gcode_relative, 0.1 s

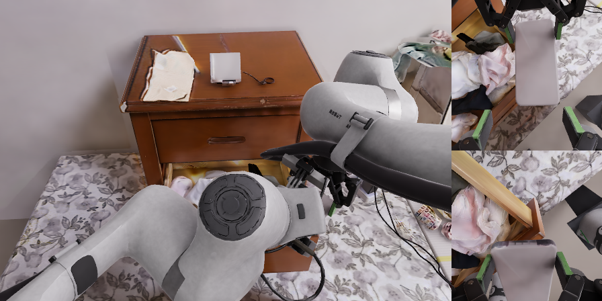R 343 -183 340, -19 15 -97, -64 -77 0, 76. L 244 -89 393, 49 -26 -83, -61 -78 -12, 86. Camera -127 -1 942, 73 3 -68, 2 -100 -1

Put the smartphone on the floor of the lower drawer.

T1 G91 G1 X0.0 Y0.0 Z0.0 A0.0 B0.0 C0.0 S35.5
T2 G91 G1 X2.2 Y-1.9 Z-0.3 A-0.4 B0.7 C0.0 S85.6
